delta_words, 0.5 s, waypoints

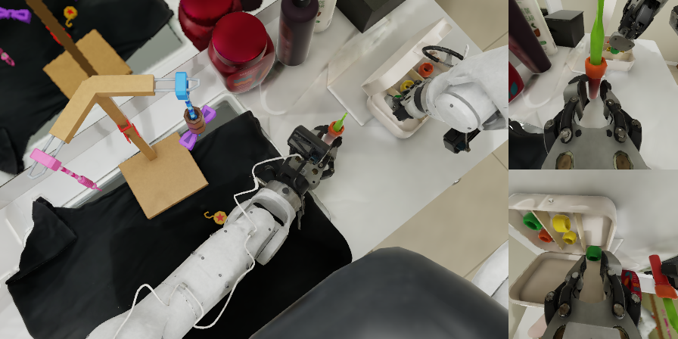R 290 910 339, -15 94 30, -72 11 -69, 26. L 149 917 266, 60 19 78, 79 -2 -61, 20. Camera 980, 0 98 21, 100 0 0

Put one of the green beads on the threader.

R left 1 up 13 near 5 tipaway 0 close 26 L right 0 close 20
